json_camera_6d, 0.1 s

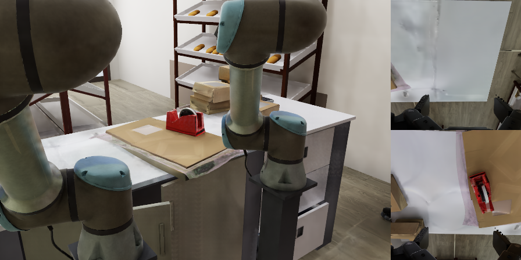R 123 -327 1334, -28 71 65, -81 18 -56, 88. L -471 -189 929, -29 70 65, -82 17 -55, 87. Camera 550, 0 -94 -34
{"right": {"position": [0.123, -0.327, 1.334], "rotation": [0.513, 0.683, -0.520, -0.810, 0.185, -0.556], "gripper": 0.088}, "left": {"position": [-0.471, -0.189, 0.929], "rotation": [0.499, 0.689, -0.525, -0.818, 0.174, -0.549], "gripper": 0.087}}

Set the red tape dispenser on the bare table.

{"right": {"position": [0.113, -0.313, 1.350], "rotation": [0.546, 0.643, -0.538, -0.791, 0.183, -0.584], "gripper": 0.088}, "left": {"position": [-0.471, -0.189, 0.929], "rotation": [0.499, 0.689, -0.525, -0.818, 0.174, -0.549], "gripper": 0.087}}
